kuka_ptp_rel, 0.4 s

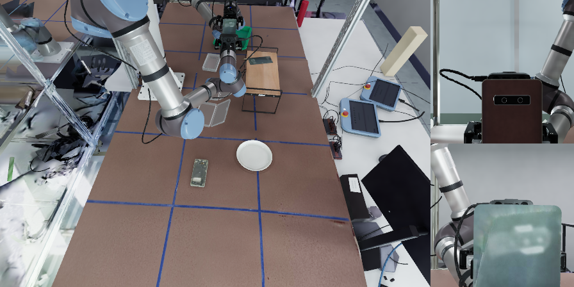R joints 37 -53 79 25 115 26, 416 12 348, 0 100 -1, 100 0 1, 68. L joints -41 -119 -84 -210 -115 -30, 416 75 367, 1 -100 1, -100 -1 0, 88. Camera 418 -1109 991, -3 56 -83, 100 7 1

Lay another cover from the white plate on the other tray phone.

R: PTP_REL {A1 -0.05, A2 0.03, A3 -0.04, A4 0.01, A5 -0.04, A6 0.00}
R: GRIP(50.7)
L: PTP_REL {A1 1.37, A2 -3.55, A3 -0.10, A4 4.49, A5 0.68, A6 1.75}
L: GRIP(87.3)
